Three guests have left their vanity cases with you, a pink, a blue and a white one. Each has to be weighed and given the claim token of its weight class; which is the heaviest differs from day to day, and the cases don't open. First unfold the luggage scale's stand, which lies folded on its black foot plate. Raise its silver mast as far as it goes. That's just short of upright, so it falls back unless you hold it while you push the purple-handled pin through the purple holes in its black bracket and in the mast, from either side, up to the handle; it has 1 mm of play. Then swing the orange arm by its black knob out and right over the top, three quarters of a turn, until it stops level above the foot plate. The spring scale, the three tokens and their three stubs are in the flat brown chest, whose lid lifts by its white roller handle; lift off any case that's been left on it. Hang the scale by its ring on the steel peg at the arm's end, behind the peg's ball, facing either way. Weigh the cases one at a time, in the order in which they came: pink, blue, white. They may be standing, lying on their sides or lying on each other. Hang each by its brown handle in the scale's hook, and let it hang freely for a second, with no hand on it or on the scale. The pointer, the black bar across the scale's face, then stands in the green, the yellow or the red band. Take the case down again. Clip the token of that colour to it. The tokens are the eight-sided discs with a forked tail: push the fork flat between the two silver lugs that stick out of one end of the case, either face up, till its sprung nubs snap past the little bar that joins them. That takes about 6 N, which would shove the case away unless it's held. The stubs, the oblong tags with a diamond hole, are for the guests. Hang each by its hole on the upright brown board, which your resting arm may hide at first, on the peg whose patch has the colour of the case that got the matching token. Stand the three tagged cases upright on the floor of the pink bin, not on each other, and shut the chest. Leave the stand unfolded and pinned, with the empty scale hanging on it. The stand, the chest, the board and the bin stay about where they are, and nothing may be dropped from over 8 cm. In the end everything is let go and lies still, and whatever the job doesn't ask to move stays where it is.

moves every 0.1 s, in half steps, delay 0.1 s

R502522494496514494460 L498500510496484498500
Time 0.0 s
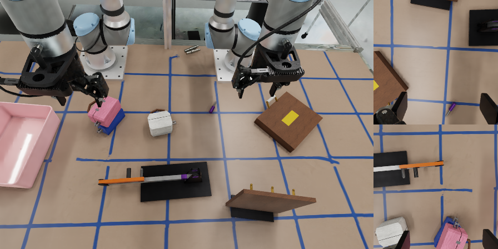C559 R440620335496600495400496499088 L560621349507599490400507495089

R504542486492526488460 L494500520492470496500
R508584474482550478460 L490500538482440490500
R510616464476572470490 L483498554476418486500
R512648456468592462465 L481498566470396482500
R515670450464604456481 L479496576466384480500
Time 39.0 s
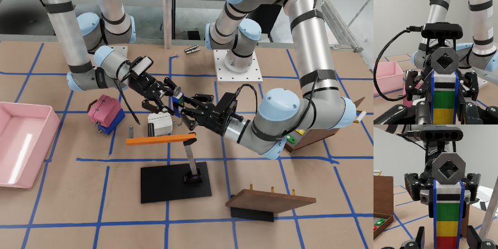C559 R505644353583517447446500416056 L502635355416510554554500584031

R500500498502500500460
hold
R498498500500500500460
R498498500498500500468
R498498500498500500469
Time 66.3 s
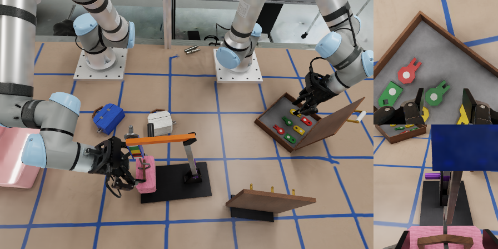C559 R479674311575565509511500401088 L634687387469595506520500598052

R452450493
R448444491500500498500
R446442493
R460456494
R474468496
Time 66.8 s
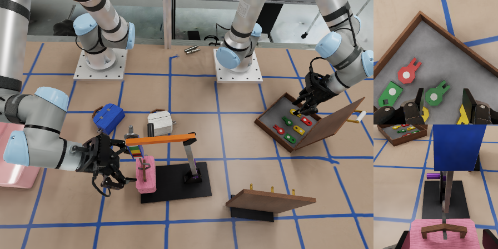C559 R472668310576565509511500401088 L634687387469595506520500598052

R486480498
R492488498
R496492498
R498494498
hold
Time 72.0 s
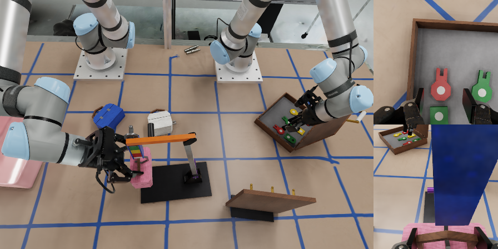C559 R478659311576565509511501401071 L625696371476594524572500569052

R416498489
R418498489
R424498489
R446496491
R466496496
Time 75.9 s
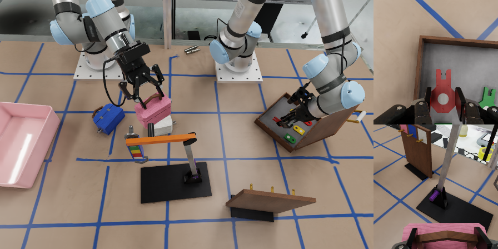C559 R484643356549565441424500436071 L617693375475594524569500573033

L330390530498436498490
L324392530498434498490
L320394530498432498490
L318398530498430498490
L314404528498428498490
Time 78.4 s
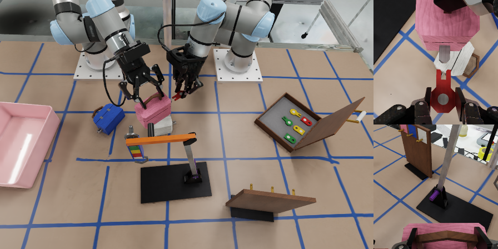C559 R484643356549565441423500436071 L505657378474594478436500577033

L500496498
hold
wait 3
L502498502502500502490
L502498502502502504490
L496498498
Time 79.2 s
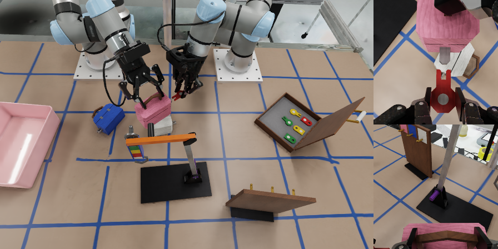C559 R484643356549565441423500436071 L505657378474594478436500576033

L490498494
L484500490
L482500486
L484502488
L486502492
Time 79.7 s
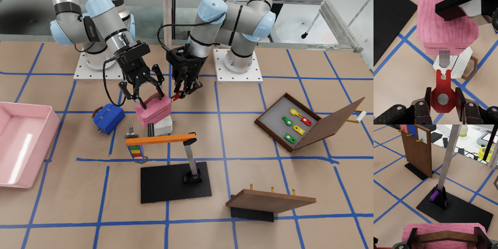C559 R484643356549565441423500436071 L504656377472594479436499577033

L492502494
L494502496
L496500496
L496500498
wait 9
L502500502
L508500506498500500490
L512502510
L516504514
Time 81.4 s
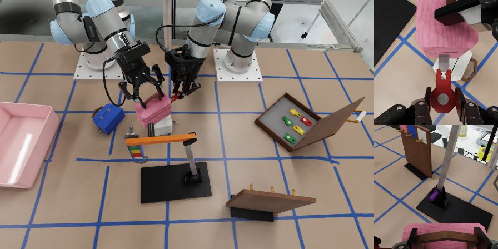C559 R484643356549565441423500436071 L503656376472594479436498577033

L514504512
L510504508
L506502504
L502502502
hold
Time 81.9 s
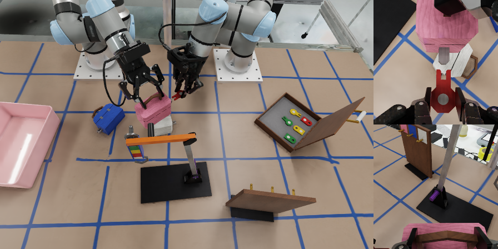C559 R484643356549565441424500436071 L505656378472594478436499577033

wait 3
L498502500
L494502496
L488502492
L484502488
L482498484
L486498488
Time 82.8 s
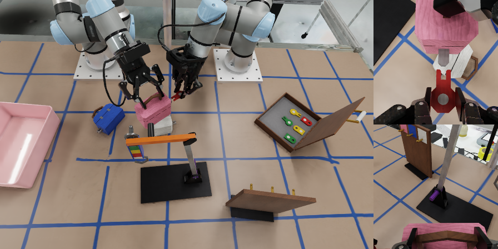C559 R484643356549565441423500436071 L505657377472594478436499577033

L490498490
L494498494
L496500496
hold
hold
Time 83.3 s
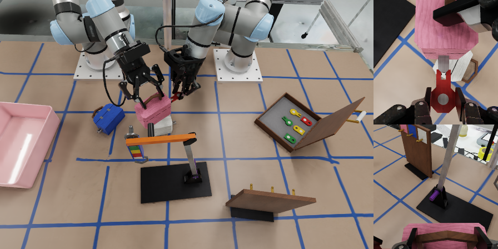C559 R484643356549565441423500436071 L503657376472594478436499577033

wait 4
L496498496
L492498494
L488498490
L486498488
L490498490
L492498494
L496500496
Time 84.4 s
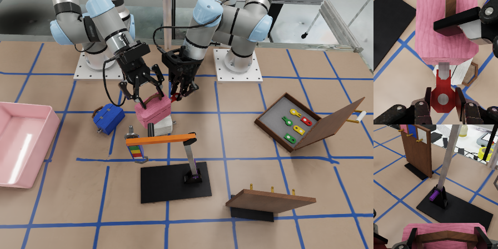C559 R484643356549565441423500436071 L501657374472594478436499577033

hold
hold
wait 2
L500500500500500500514
L500500500500500500513
L500500500500500500513
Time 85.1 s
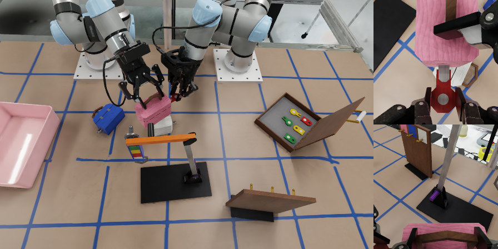C559 R484643356549565441423500436071 L501657374472594478436499577033

L500500500500500500513
L500500500500500500513
hold
hold
hold
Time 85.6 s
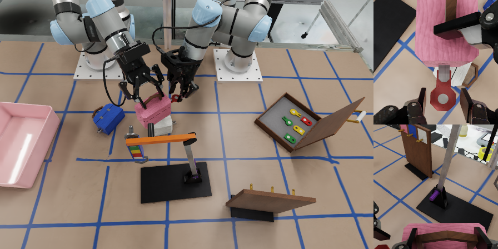C559 R484643356549565441423500436071 L501657374472594478436499577046

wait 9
R480502486 L516486514
R462502472 L532470526
R422506469500494500490 L570464537500490498500
R386510473500488500490 L602462543502482498500
R350516482500482500490 L642478538506464496500
R324520490498478500490 L674496530508450494500
R308522496498474498490 L698510522510438494500
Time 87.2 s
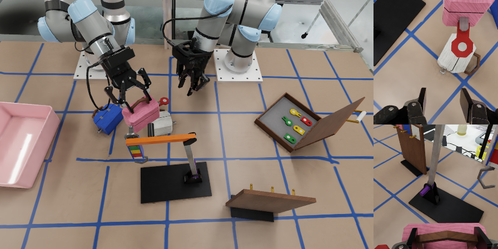C559 R472645352551565444426500432071 L512652379475594477431499572046

R300522500498472498490 L710520518512430494500
R294522500498474496490 L718526518512426494500
R292520498498476496490 L720530518512424494500
R292518492498484496490 L722534520512424494500
R290514484498490496490 L720536522512424494500
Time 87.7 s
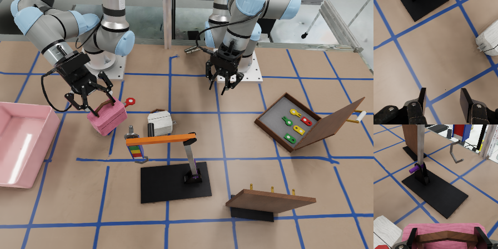C559 R441649351558565452436500423071 L543654381486596476410498544046

R290514476498500496490 L720542524512426496500
R290514470498508498490 L718544526510426496500
R290514460498518498490 L718550528510428496500
R291514452498528498490 L716554530508428498500
R291512442498538498490 L716558532508428498500
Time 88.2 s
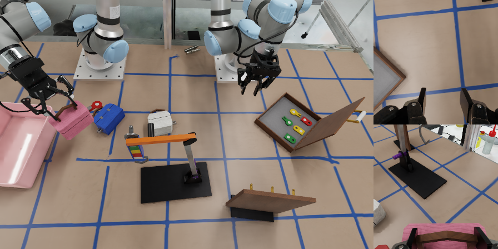C559 R410652347559564451436500423071 L576661384497598478400499507046

R293512434500548500490 L714562534506428500500
R293510426500558500490 L712566536504430500500
R295508420500568500490 L712570538504430500500
R295506414500574500490 L710572538504430500500
R297506410500578500490 L710572540504430500500
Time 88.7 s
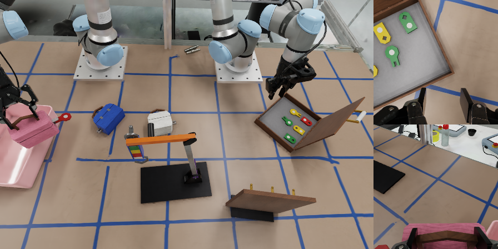C559 R379654337545564438419501442071 L608670388505598481405499470046

R299504408498582500490 L710574538504432500500
R299504408498582500490 L708578538504434502500
R307508410498580500490 L692590524502446502500
R313510414498578500490 L676602510502458500500
R349538428498564500490 L640598498500474500500
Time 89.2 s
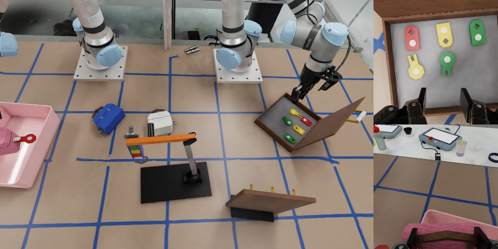C559 R349655323516565425402500480071 L639681393510598486420500440046

R379564443498552500490 L610590491500484500500
R420598463498534500490 L572566493500492500500
R452622477498520500490 L544542494
R474638488498510500490 L524524496
R490646496 L512512498
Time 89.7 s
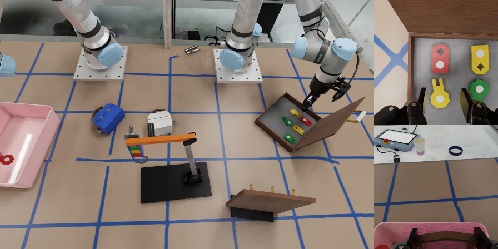C559 R332666315497564423400500505071 L654693392511599487426500433046

R496630498 L506504498
R500612500
R502588500
R502572502
R502548502
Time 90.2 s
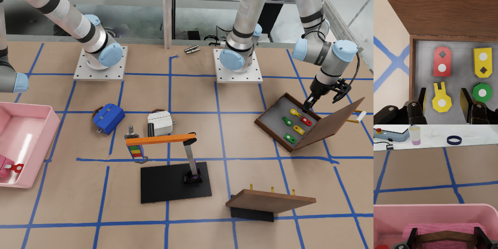C559 R331683315496564423400500506071 L655694392511599487426500433046

R502532502
R500518500500500500518
R500510500500500500518
R500504500500500500518
R500502500500500500518
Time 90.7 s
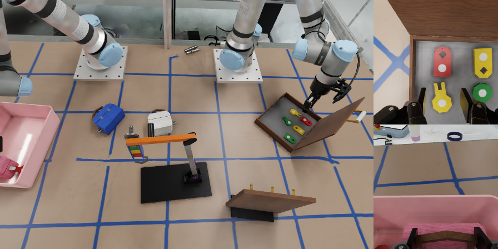C559 R332689315496564423400500506071 L655694392511599487426500433046

R500500500500500500517
hold
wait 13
R500480512
R502458524
R504416542
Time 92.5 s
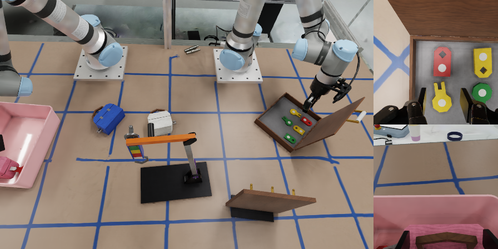C559 R332688315496564423400500506088 L655694392511599487426500433046

R503380558
R503344554
R504318546
R517316548508512494500
R531320550514522490500
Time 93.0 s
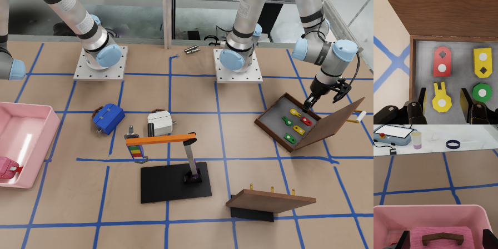C559 R332670322496564423400501506088 L655694392511599487426500433046

R555358569528544482500
R581398585540562476500
R603438603550578469500
R617466615558590465500
R627486625560598461500
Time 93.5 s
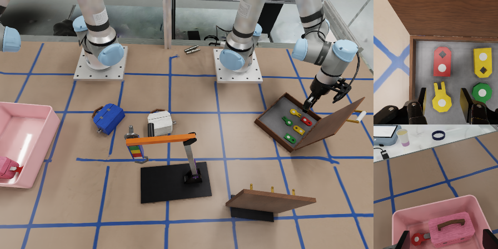C559 R339651331488574434404507525088 L655694392511599487426500433046

R633498629562602457500
R641512636561604451500
R645522638559606447500
R650540642551608439500
R654554642543610432500
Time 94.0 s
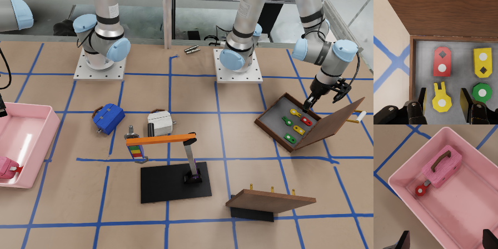C559 R361652351485595473436512576088 L655694392511599487426500433046

R655572640533610426500
R655584634525610424500
R653598632517610420500
R651604626511608420500
R647610620505606420500
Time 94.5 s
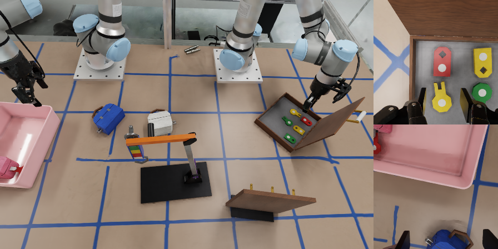C559 R384662372513599490493511599088 L655694392511599487426500433046

R643616614503604422500
R621628585501584436500
R601640559501564452500
R574630531500540468500
R550618515500524482500
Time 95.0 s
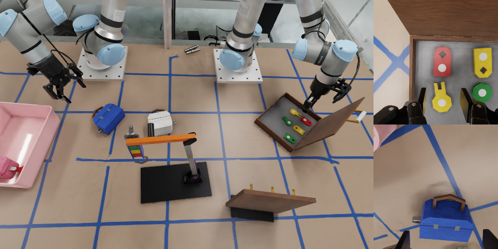C559 R403680387540589479542503591088 L655694392511599487426500433046

R532582506500512490500
R518554502500506496500
R510530502
R506514500
R504508500
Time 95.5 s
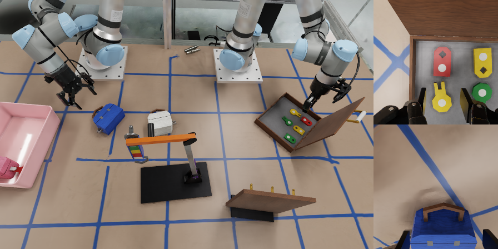C559 R408692388544587475549500587088 L655694392511599487426500433046

R502504500
hold
hold
hold
hold
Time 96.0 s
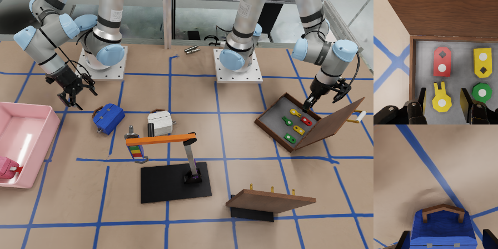C559 R409693388544587475549500587088 L655694392511599487426500433046

hold
R508522496 L506518492
R516544492 L514536484
R524568486 L522556476
R532582482 L526570472
R534582482 L522574476
R534578482 L516572482
R526556486 L510562488
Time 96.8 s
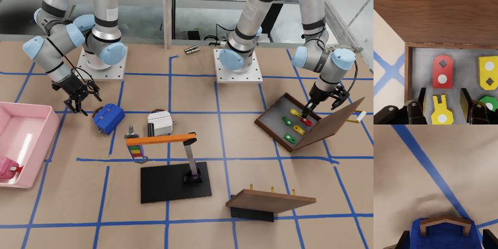C559 R412703386544587475549500587088 L658702389511599487426500433046

R518536492 L506550494
R510520496500500500460 L502536498
R506510498500500500460 L502522500
R502504498500500500460 L500512500
L500506500
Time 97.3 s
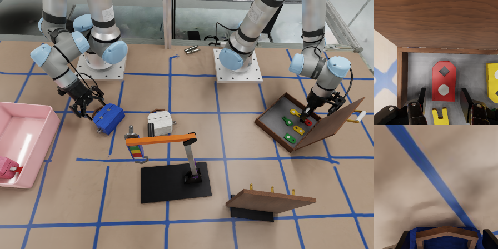C559 R415708385544587475549500587088 L659709388511599487426500433046

R500500500500500500460
R500500500500500500460
R500500500500500500460
R500500500500500500460
hold
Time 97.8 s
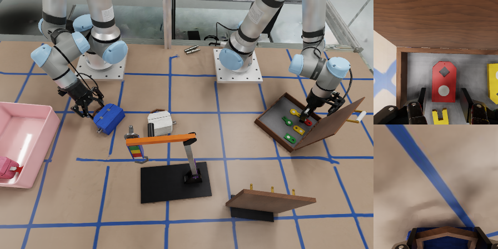C559 R415708385544587475549500587071 L659709388511599487426500433046

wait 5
L500500500500500500460
L500500500500500500460
L500500500500500500460
hold
L500500500500500500462
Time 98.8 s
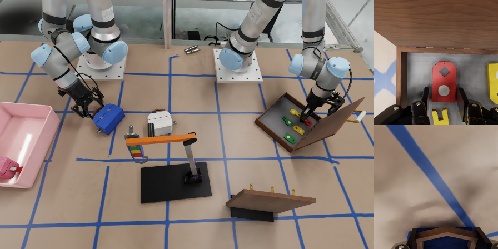C559 R415708385544587475549500587071 L659709388511599487426500433034

L500500500500500500471
L500500500500500500471
L500500500500500500471
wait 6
R500490500506500510490
R500480500512500520490
R500462502524500540490 L496476504
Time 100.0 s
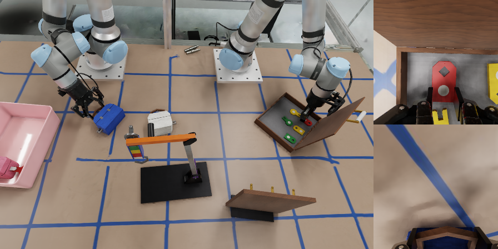C559 R415708385543587476549500587071 L659710388511599487426500433029

R498446500531500556490 L492454510
R498434498539500570490 L476420508498504498490
R498426496543500580490 L464396504494506496490
R500424494545500586490 L430396473486516494490
R504424492545498590490 L401404445480526490490
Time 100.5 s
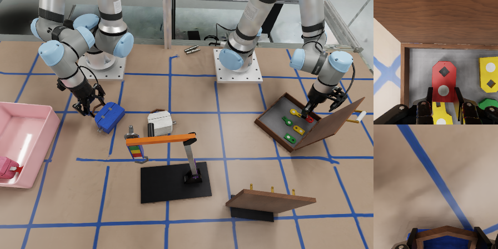C559 R415702385516598494549498587071 L656702388512598486425500434029

R506430490545498590490 L371416415472536486490
R508436488543498588490 L353424394468542484490
R508438488535498574490 L341428380464546482490
R508436488529498562490 L335430374462550482490
R506412490522498544490 L335430368458550482490
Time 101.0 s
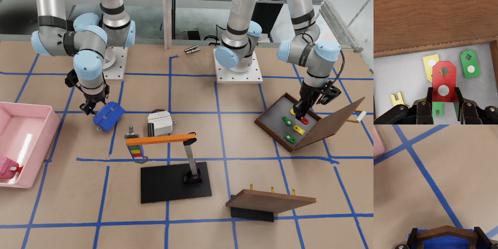C559 R416694385476596516549498587071 L641690378515595473416498446029

R506386492516498532490 L335430364456550480490
R506350492510496522490 L346430354448550481490
R506320492508496518490 L356428344442550481490
R510316486506480514490 L374430331430548483490
R512322480506466510490 L388428319422548485490
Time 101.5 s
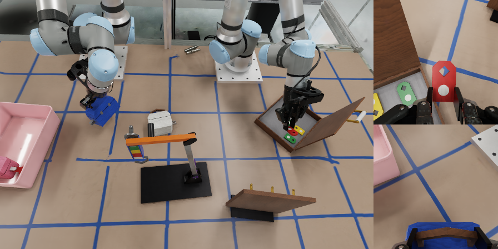C559 R417676383457587524548499588071 L615679354513582445404497473029

R520356466504438506490 L408430311414546489490
R526388454504416502490 L422430305408546491490
R533426442502392500490 L436434307406544493490
R537452434502378496490 L444442311406542493490
R541472430502368496490 L454466327416532495490
